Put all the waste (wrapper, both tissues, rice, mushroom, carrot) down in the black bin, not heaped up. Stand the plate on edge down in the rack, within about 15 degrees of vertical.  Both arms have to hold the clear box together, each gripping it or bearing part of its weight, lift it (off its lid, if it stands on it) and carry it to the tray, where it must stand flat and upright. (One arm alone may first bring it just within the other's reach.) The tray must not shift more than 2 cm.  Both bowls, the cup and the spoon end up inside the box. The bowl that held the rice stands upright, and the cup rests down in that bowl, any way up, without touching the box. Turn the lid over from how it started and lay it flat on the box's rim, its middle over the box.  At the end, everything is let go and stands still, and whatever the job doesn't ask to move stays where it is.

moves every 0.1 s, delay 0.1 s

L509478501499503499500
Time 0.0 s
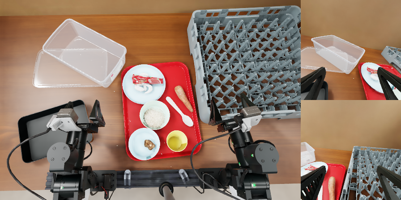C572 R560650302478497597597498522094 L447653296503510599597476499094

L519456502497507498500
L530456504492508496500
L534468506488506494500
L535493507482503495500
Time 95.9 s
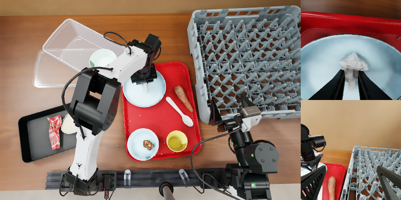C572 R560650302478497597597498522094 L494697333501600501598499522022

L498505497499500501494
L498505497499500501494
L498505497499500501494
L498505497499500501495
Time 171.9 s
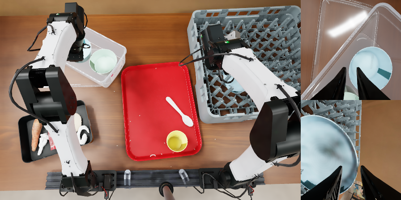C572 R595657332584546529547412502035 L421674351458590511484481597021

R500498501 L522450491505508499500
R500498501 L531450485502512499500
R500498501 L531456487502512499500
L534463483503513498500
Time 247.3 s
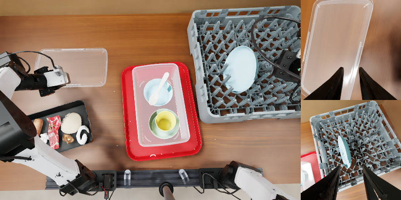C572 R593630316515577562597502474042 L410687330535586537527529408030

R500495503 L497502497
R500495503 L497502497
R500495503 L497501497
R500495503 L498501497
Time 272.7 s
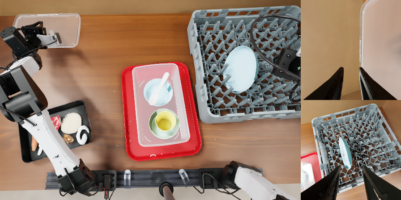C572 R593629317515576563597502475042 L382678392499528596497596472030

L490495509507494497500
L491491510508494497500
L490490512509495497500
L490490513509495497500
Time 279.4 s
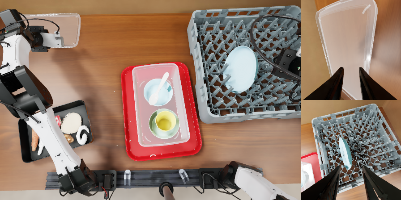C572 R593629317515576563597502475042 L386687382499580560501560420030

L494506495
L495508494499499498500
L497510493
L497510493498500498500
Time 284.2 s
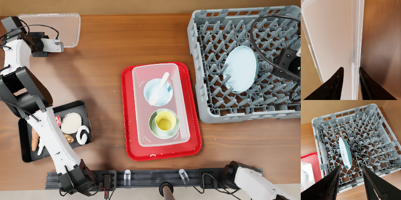C572 R593629317515576563597502475042 L383695381500582557503557418030

L533451536518510500500
L522437531520509500500
L523438530519509500500
L524438531519509500500
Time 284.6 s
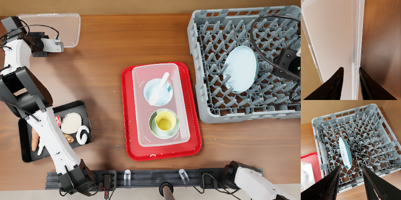C572 R593629317515576563597502475042 L383695381500582558503558418030

L524438531518509500500
L524439531518509500500
L524438531518509500500
L523438531518509500500
L524438531518509500500
L524438531518509500500
L523438531518509500500
L524438531518509500500
L524438531518509500500
L524438531518509500500
L523438531518509500500
L500500500500500500500
hold
L501498502
L504497503
L505489506504501501500
L505480509506502501500
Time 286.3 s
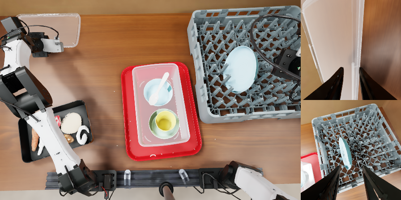C572 R593629317515576563597502475042 L383695381501581558503558419030

L506473511508502502500
L506466513510503502500
L507461515511503502500
L507456517512503503500
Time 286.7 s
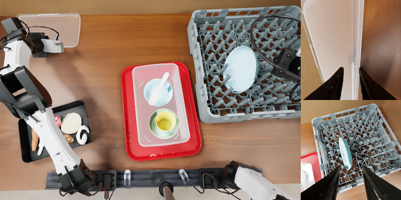C572 R593629317515576563597502475042 L383695381500581559502559419030

L507452518513504503500
L506448519514504503500
L506445519515504503500
L506442520515504503500
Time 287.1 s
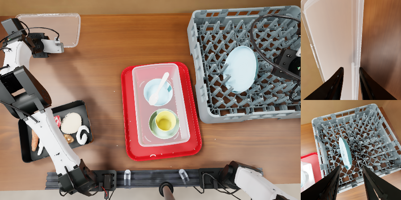C572 R593629317515576563597502475042 L383695381500580560502560420030

L506442520514504503500
L506443520514504503500
L505442520514504503500
L506443520514504503500
L506443520514503503500
L506443520514504503500
L506443520514504503500
L506443520514504503500
L505437519515503503500
L504430519516503503500
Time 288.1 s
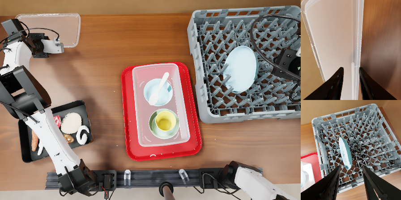C572 R593629317515576563597502475042 L383695381500579561502561421030

L504431519516503503500
L505430519516504502500
L505430519517504502500
L506429519517504502500
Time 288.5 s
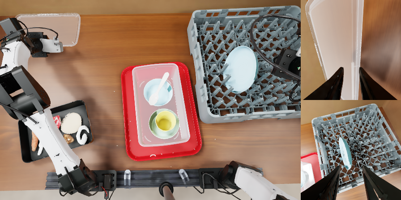C572 R593629317515576563597502475042 L383692381501578562502562422030

L506431519517504503500
L506432519517504503500
L506434519517504502500
L507435519517504502500
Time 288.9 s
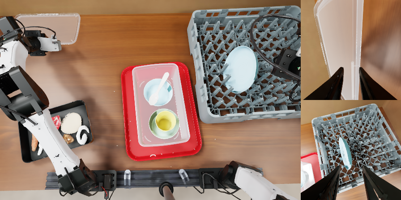C572 R593629317515576563597502475042 L383688381501576565502565424030

L507434519517504502500
L507434518517504503500
L507434518517504503500
L508435518517504503500
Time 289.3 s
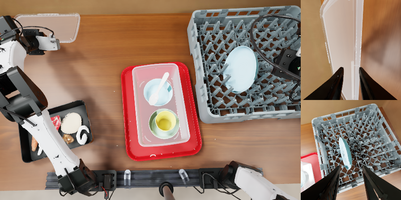C572 R593629317515576563597502475042 L383685381502573568501568427030

L508438518517504502500
L508441517516504502500
L509444516515505502500
L509446516515504502500
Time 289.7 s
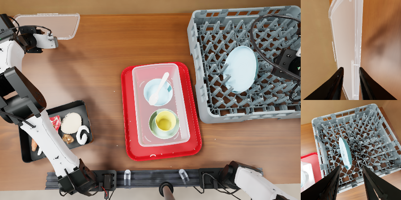C572 R593629317515576563597502475042 L383680382503570572501572430030

L509447515515504502500
L510450515514504502500
L510453514513504502500
L510457513512504501500
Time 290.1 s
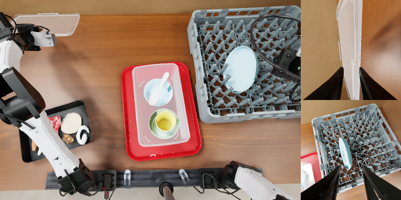C572 R593629317515576563597502475042 L383676383504565576499576435030

L511461511511504501500
L511465510510503500500
L511468509510503500500
L511469509509503500500
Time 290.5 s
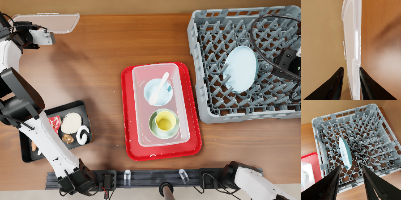C572 R593629317515576563597502475042 L383673384505562579499579438030

L511471509509503500500
L511472509509503500500
L511473509508503500500
L511475508508502499500
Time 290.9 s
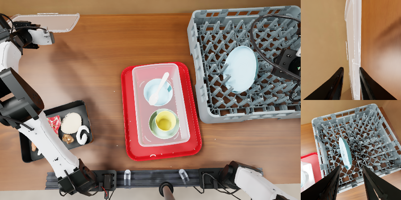C572 R593629317515576563597502475042 L383672385506559581499581441030

L511476508507502500500
L511477507506502500500
L511478507505502500500
L511478507505502500500
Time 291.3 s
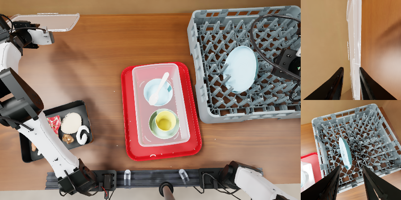C572 R593629317515576563597502475042 L383671385506557582499582442030

L511478507505502500500
L511478507505502500500
L511478507505502500500
L511478507505502500500
L513479508505501498500
L514480509505500496500
L515479510507501496500
L515478511508502497500
L516479512509502498500
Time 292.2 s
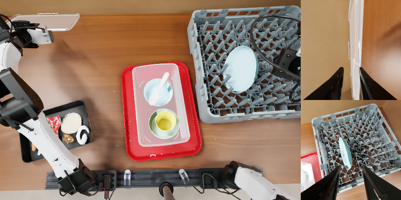C572 R593629317515576563597502475042 L383670385507555583501584445030

L516482511509503499500
L516487510508502499500
L517492508506502498500
L517498507505502498500
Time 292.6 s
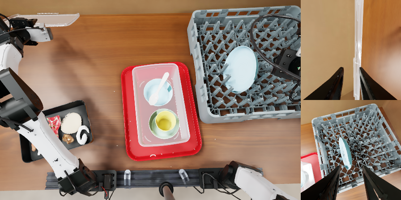C572 R593629317515576563597502475042 L383666387507546588500588453030

L517503507505502497500
L516507506505502497500
L516513505503502496500
L516519504502502495500
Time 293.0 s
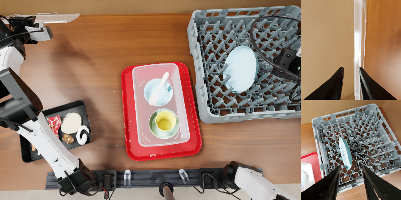C572 R593629317515576563597502475042 L383663388507538592499593462030

L515522504502501495500
L515525504502501494500
L514528505501501493500
L513527505502502493500
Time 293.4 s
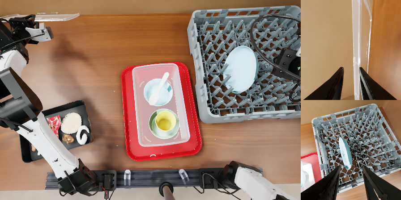C572 R593629317515576563597502475042 L383662389507529596498596471030

L513529505502502493500
L512527504502502493500
L510507505506502495500
L509491506509502497500
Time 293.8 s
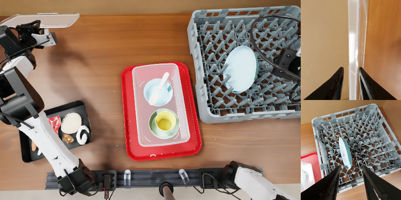C572 R593629317515576563597502475042 L383671390508525596502597474030

L508490505510502497500
L507497503509502496500
L507504502507502494500
L508507502506503494500
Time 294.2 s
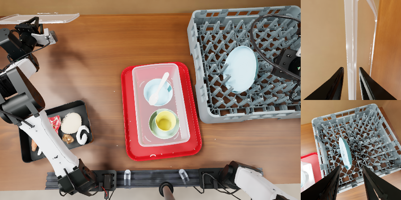C572 R593629317515576563597502475042 L383668391509513599501599487030

L508505502507503494500
L507504502508503495500
L506503502508503495500
L505501502505503495500
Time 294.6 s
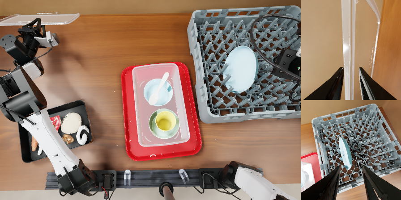C572 R593629317515576563597502475042 L384671391511504599502600496030

L504497502503502496500
L502489503503501498500
L502486503503501499500
L502486503503501499500
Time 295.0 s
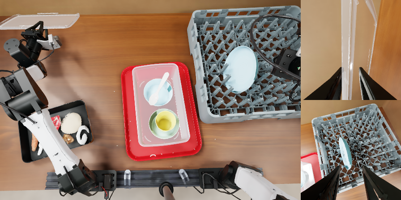C572 R593629317515576563597502475042 L385673391512504599505600496030

L501486503503501500500
L501486503503501500500
L501486503503501500500
L501486503503501500500
L501486503503500500500
L501486503503500500500
L501487503503500500500
L501487503503500500500
L501487503503500500500
L501487503503500500500
L501487503503500500500
L501487503503500500500
L501488503
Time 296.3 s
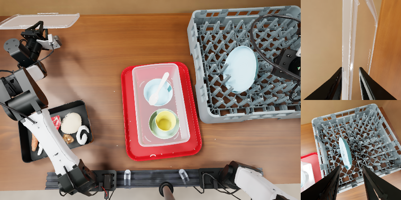C572 R593629317515576563597502475042 L385673391512503599507600496030

L501489503
L501490503
L500493502
L500494501
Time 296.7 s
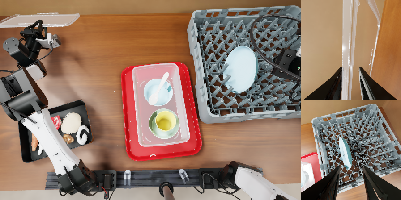C572 R593629317515576563597502475042 L385671391512502599507600497030

L500496501
L500496501
L500496501
L510490510503502502500
L521485520504504502500
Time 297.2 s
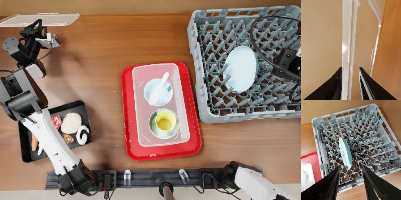C572 R593629317515576563597502475042 L385670391512501599506600499030

L519489518503504502500
L516501511500503500490
L507511503497501498490
L500511497496500498487
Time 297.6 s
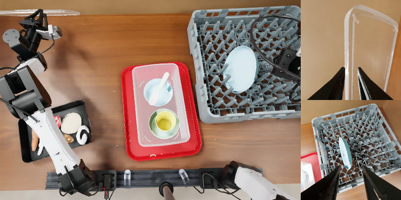C572 R593629317515576563597502475042 L390662396517494598503600505020

L497507493496499498491
L492506482497498500482
L486504471497497501483
L488498464499497504484
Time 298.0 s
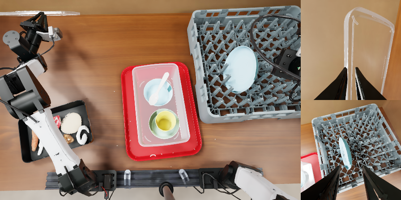C572 R593629317515576563597502475042 L390664392518497598503600503014

L488488462500497506486
L491476464502497507489
L495464467504499508490
L498460471505500507492
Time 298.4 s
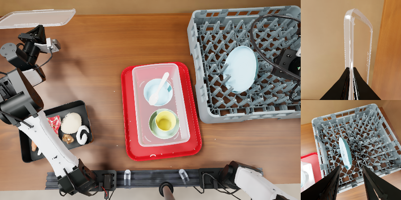C572 R593629317515576563597502475042 L387665381514499599502600500008

L500466474503500506493
L500484480501500504493
L499497486
L499504490499500502493
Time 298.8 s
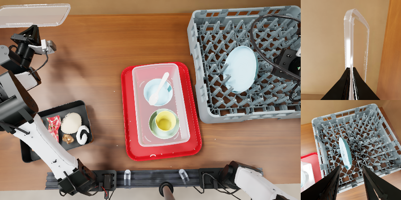C572 R593629317515576563597502475042 L387660376514498599500600502007

L498506491
L498508491
L498510492498500501493
L497513492
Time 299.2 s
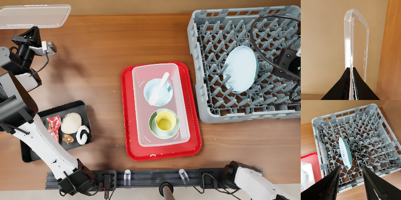C572 R593629317515576563597502475042 L388660376515498599500600502007

L498516492
L497517492
L498517492497499500493
L498518493496499500494
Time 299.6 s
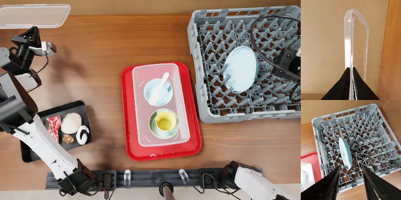C572 R593629317515576563597502475042 L388660375515497599500600503007

L498518493496499500494
L497516494497499500494
L497516494497499500494
L497516494497499500494
L497516494497499500494
L497516494497499500494
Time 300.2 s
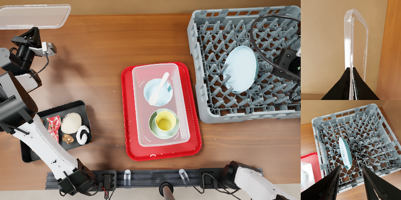C572 R593629317515576563597502475042 L388661375515498599500600503007

L497514494
L499511496
L500505498
L501502500
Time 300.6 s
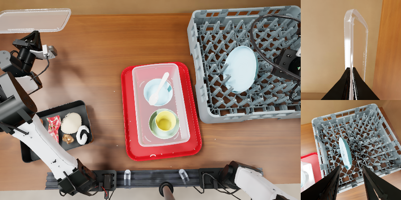C572 R593629317515576563597502475042 L387664374514500599500600500007

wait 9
L503500502
L504499504499501500494
L506499507499502501494
L508498509
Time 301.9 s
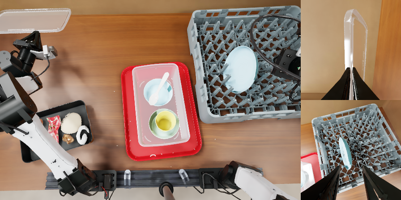C572 R593629317515576563597502475042 L387665374514501599500600499007

L508495510
L508492512500502502494
L510491514500503502494
L510490514501503502494
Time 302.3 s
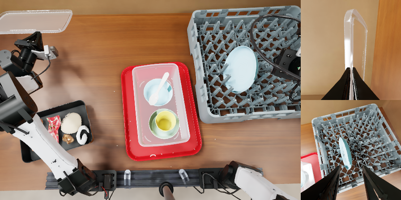C572 R593629317515576563597502475042 L388666375515503599500600497007

L510489514502502502494
L508493514500502501494
L506497514498501501494
L504498514498501501494
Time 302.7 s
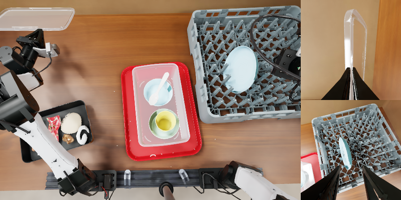C572 R593629317515576563597502475042 L390666378517504598499600496007

L504497513498500502494
L504497513498500502494
L504497514498500502494
L503496515499500502494
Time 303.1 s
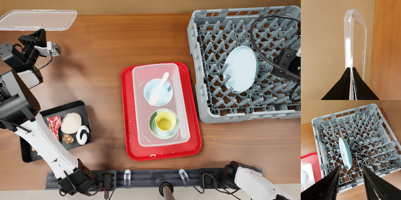C572 R593629317515576563597502475042 L390668380518509598499600491007

L502496514499499502494
L502497514498499501494
L503497514498499501494
L503496515498500502494
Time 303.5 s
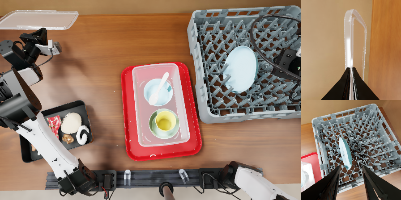C572 R593629317515576563597502475042 L390670382518513598500599487006

L503495514
L503494514
L503493515500499502494
L504493516
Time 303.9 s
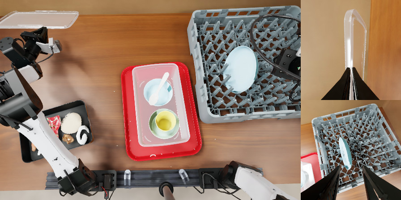C572 R593629317515576563597502475042 L389671384517515597499599484006

L505490517
L506489518
L500500500500500500494
L500500500
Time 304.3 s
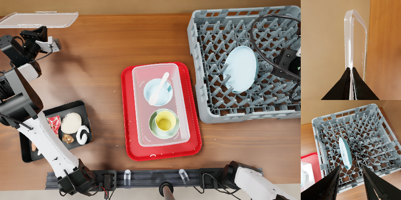C572 R593629317515576563597502475042 L389671385517517597500599483007

hold
L502500502
L503500502
L503497503
L504494504
L504491504500500501494
L503488505
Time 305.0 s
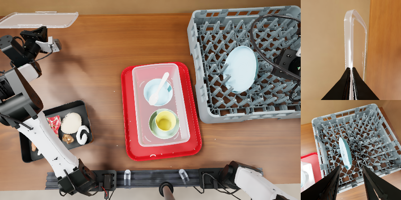C572 R593629317515576563597502475042 L389671385517517597500599483007

L503485505
L502480506501500502494
L502476507501500503494
L502471508502500504494
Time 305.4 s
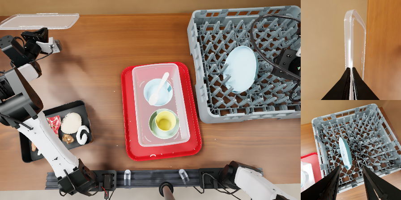C572 R593629317515576563597502475042 L389673385518520596501598479006

L502465509504500505494
L503461510505500505494
L504458510505500505494
L504456511505500506494
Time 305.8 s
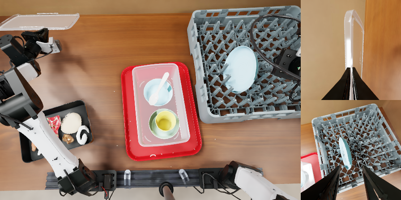C572 R593629317515576563597502475042 L389673385518522596501597477006

L505454511506500506494
L505454511506500506494
L507455512505500506494
L510456513503501506494
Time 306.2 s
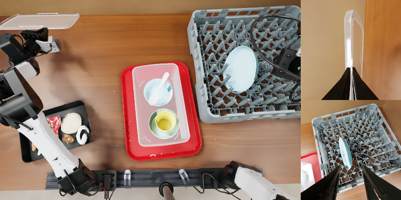C572 R593629317515576563597502475042 L389673385518524595501597476006

L513457513502501506494
L515459513501501506494
L515461512503501506494
L513464511500501505494
